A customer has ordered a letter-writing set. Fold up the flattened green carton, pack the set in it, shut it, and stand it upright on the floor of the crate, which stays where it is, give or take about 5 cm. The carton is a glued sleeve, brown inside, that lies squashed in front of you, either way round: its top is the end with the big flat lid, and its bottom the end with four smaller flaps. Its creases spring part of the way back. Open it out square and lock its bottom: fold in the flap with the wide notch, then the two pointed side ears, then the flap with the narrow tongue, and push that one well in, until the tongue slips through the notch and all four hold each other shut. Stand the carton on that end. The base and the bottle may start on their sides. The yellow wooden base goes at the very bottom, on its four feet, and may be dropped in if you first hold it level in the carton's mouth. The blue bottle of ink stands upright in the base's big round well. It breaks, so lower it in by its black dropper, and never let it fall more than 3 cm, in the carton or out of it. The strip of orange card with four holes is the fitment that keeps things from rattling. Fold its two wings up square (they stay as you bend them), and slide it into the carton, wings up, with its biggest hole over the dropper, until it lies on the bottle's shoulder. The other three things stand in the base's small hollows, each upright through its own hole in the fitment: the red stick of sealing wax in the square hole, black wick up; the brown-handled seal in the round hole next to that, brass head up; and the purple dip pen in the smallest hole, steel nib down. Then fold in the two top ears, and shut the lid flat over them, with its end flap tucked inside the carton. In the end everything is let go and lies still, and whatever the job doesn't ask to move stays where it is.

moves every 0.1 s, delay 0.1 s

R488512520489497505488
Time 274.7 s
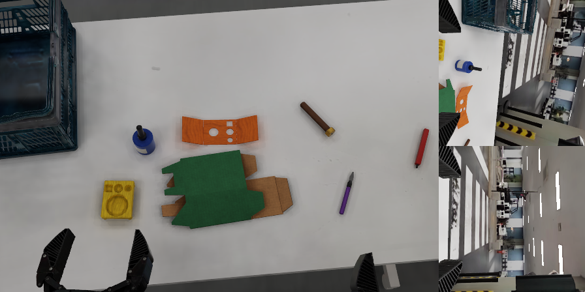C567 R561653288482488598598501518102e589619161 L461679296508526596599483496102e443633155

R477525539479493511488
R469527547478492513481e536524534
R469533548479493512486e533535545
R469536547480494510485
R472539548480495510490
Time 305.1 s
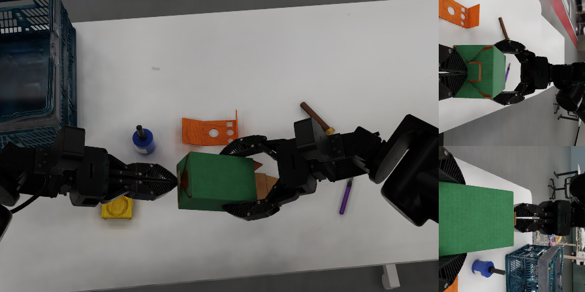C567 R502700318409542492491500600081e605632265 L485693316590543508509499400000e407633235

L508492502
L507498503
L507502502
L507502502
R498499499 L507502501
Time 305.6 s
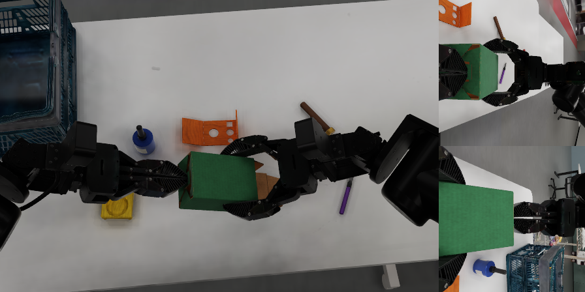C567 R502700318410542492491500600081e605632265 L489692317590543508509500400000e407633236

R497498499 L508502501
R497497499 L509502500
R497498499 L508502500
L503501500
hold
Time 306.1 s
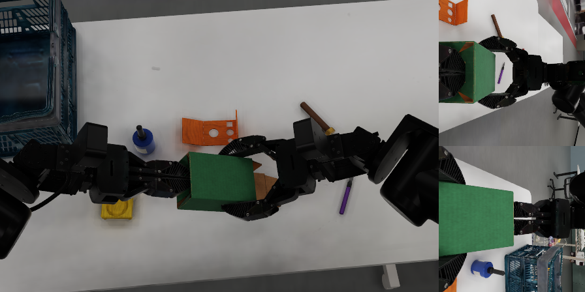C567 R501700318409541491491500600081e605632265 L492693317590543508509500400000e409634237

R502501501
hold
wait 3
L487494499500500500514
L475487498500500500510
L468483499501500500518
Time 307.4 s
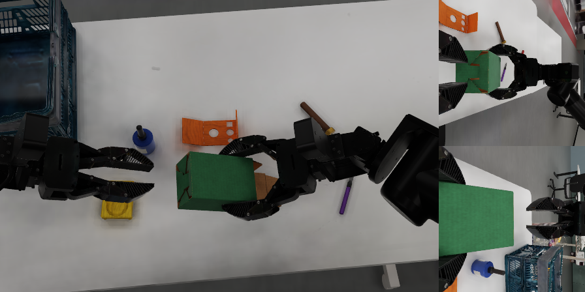C567 R501700318409541491491500600081e605632265 L475684316590543507509499400028e401627232

hold
hold
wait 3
L493493500496497503500
L487486498492493507500
R501494500511500496490 L484479497490489510500
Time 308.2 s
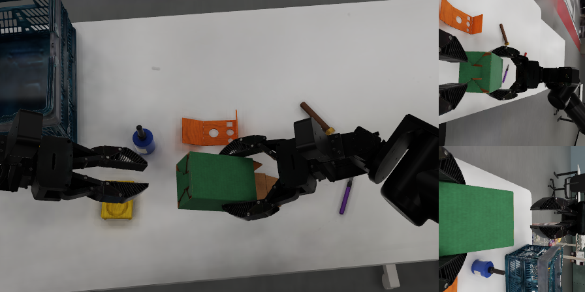C567 R501700318409541491491500600081e606631265 L472682315588546509513495401029e398624231

R503488500522499493490 L488476495488487511500
R502484496529496491490 L493478493487487512500
R501486494532495489490 L496480494487487512500
R500488492532494486490 L499482494488485511500
R500491492531493485490 L500483496489484511500
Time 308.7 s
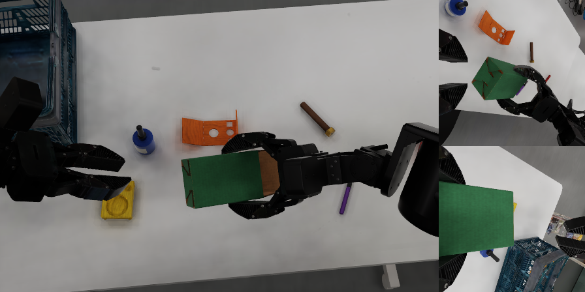C567 R505696320419558513484457589081e616624262 L466674313573567517542477412029e390612228

R498492491530492484490 L503486495489484511500
R500495491529492482490 L507486497490484511500
R499497490528491480490e498504498 L509488497491483510500
R499500490526490479490e493509500 L510488499492482510500
R497502488523490478490 L512492499491480511493
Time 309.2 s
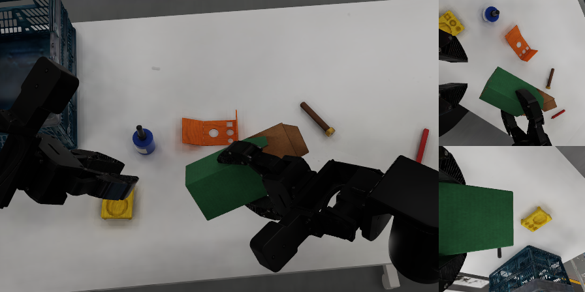C567 R507693320440569540451429551081e619621262 L469669310552583522571473435029e395615237

R498504489523490476490 L516494497490477513493e503479528
R497504490522490475490 L522496497488473515489e504477529
R499508490520490474490 L522501493486470517492e509484530
R499510492519490472490 L525507491486470518490e517493532
R501512493518490470490 L531510488487473516493e525501534
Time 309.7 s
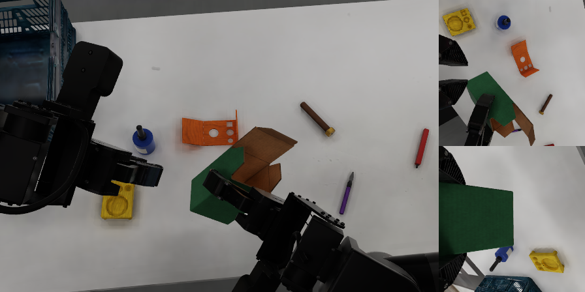C567 R508695317466571561415449512081e609626268 L479666311531591527592479465017e400614247

R499514493516490469490e467512512 L535511489491481512493
R500517495515491468490e464513509 L534509496496487508500
R496526495510494477490 L530507500498489505500
R495535494505496485490 L527506500498491504500e518481528
R499529495502498492490 L522506502499493505500e518480525
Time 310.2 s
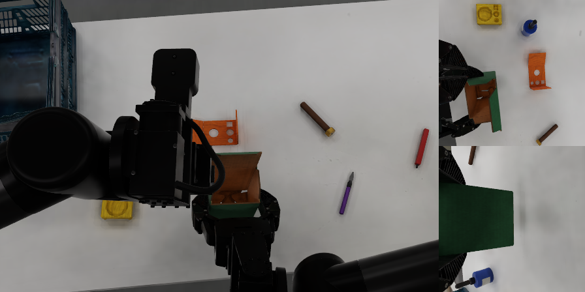C567 R507704315491565575400495492081e593632273 L495670308507597521600493498009e414615262

R500518496 L520506503500495504500
R500510498 L517507502500496503500
R498508497 L515506502500496503500e517489516
R498505496 L514505503500496503492e516487515
R499502496 L513505504500496502492
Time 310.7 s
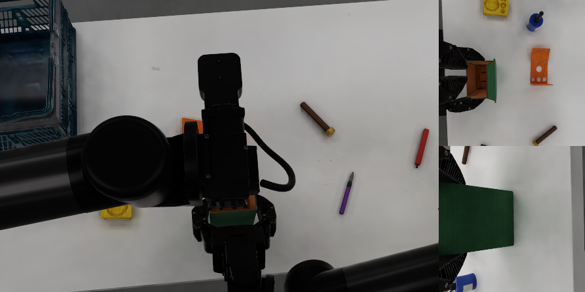C567 R508711315493565576400500491081e589635272 L505673308500598521600499507006e423609271

R499502497 L507504502
R499502497 L501502501e502495503
R499502497 L499501501e500495502
R499502497 L499500502
R499501497
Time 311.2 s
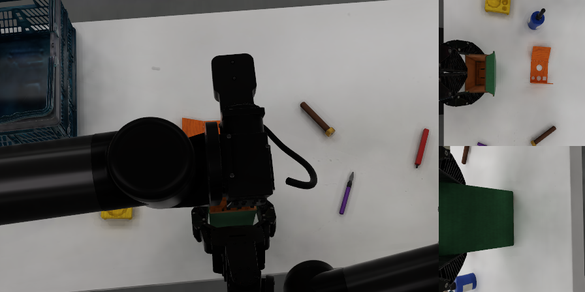C567 R508711315493565576400500491081e589635272 L508674309498598521600500509000e427607274

R499501497
R500501497
R500501498
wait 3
L499515504
L499530508
L497533510
L497527512e507492507
L497516518e508484510
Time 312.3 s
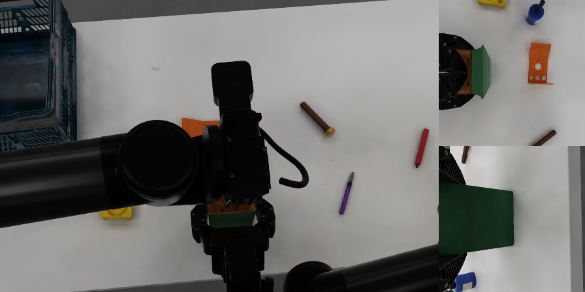C567 R507711315493565576400500491081e589635272 L508683312498598521600500509000e428609273

L494507523
L495504519
L497506513
L500510495e502497502
L502514481e498500499
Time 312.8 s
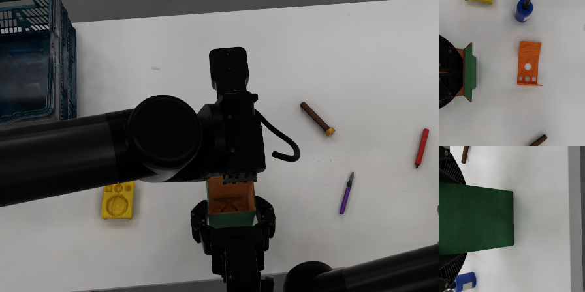C567 R507711315493565576400500491081e589635272 L507688321498598521599500510000e431605276

L502517478499501501514
L501519483499500500511
L501513491500500500526
L500507494499500500520
L500503499499500500531
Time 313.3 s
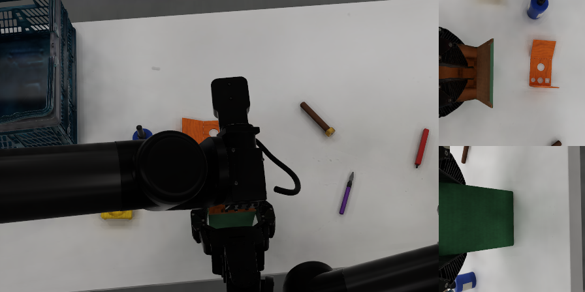C567 R507711315493565576400500491081e589635272 L507695314497598521599501510019e431607276

L501503499500500500522e502493503
R500501499500500500522 L501503499500500500531e502492504
R500501500500500500522 L499502499500501500522
R500499501500500500518 L500502499500501500518
R499496505501500501509 L499501499500500500509
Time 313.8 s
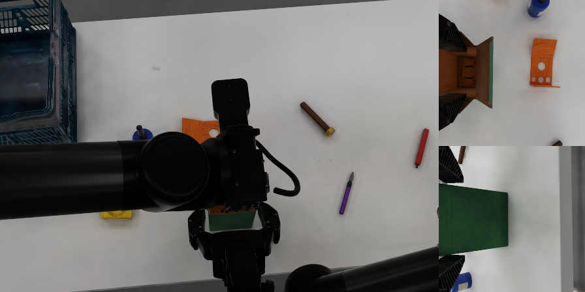C567 R508712313493566575400500491097e589635272 L508696315498598521599500510060e432605276

R499496505
R500497504
R500498503
R500499502
hold
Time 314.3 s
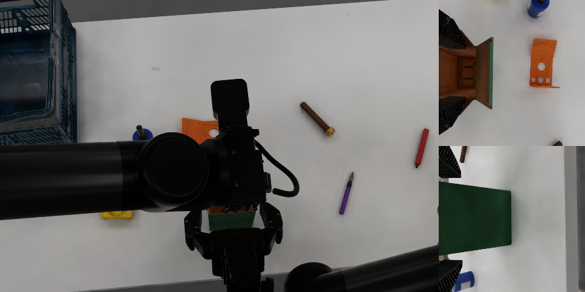C567 R507711314493565575400500490102e589635272 L507696315498598521599500510066e431605276

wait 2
R501494493 L501482495
R502488486 L502463490
R502480474 L498459496498513502500
R503474466 L491466500496526505500
R511476475501503512500 L476477508496532507507
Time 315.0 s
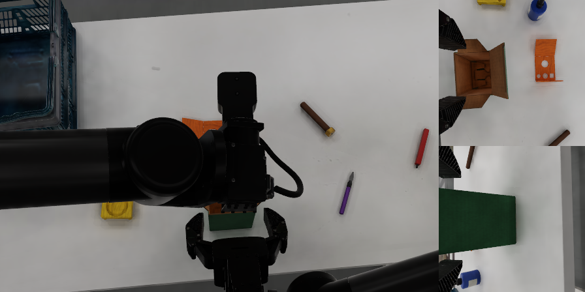C567 R508705308494564576400500492102e593634270 L507685310498598518600503496066e429598277

R520481488503508523500 L468487509496535508507
R530491495499511529493e547505460 L459498510495535508508
R526493498496510534493e546502457 L458502509494536507505
R528495505491511534491 L455507508494535507505
R524496505487510534493 L455510507494536506500
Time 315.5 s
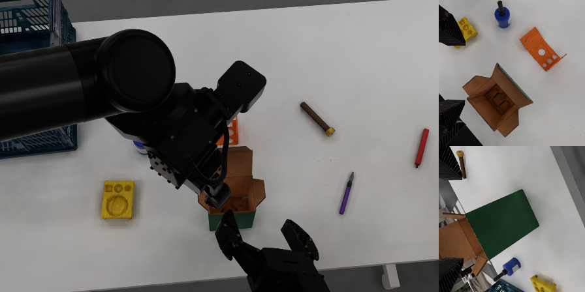C567 R518695305475556579412452506097e610634257 L489682313495599511574511434075e429586279

R521494507483509533494 L457516505493536505505
R517497505482506529500 L455521503491538504500
R510494505488504519500 L467515499493527503500e491478497
R508495506486503516500 L456524500492534504500e488473495
R503497502488502513500e516482491 L466518499495523504500
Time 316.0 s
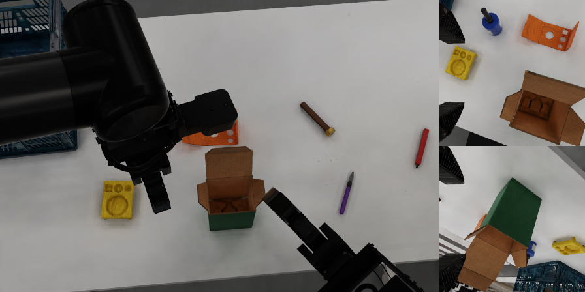C567 R527695308455559567447422533090e626622250 L473690318495600506532507406080e427584278

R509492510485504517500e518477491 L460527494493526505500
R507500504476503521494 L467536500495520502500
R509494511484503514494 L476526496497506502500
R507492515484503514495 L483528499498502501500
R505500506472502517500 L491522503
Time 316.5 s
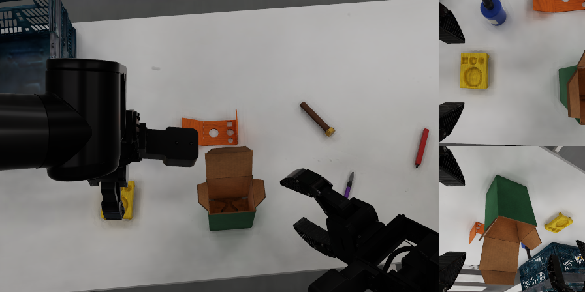C567 R530694309440562550472425560085e634610247 L459703318492600501502501400080e423582277

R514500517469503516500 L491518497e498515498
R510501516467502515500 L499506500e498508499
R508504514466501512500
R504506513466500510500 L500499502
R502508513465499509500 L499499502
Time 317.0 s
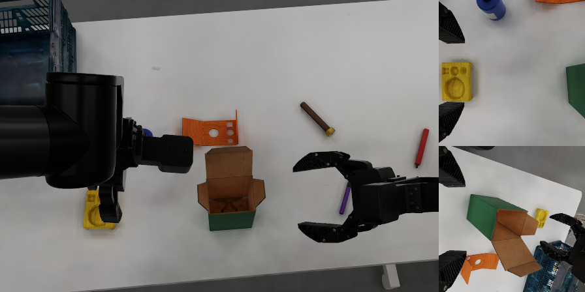C567 R534696312424563516490464593084e633608251 L457709317491600500500500400080e423586277

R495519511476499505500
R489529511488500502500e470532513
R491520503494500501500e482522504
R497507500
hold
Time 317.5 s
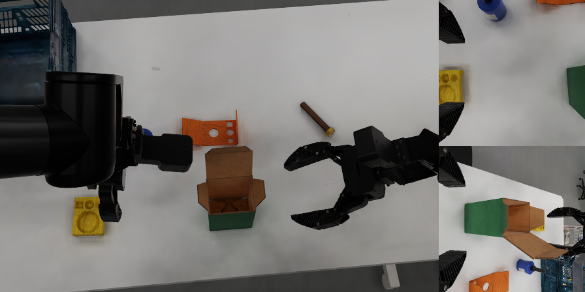C567 R531705316419557492490500600084e621621260 L456709318491600500501500400080e422586276

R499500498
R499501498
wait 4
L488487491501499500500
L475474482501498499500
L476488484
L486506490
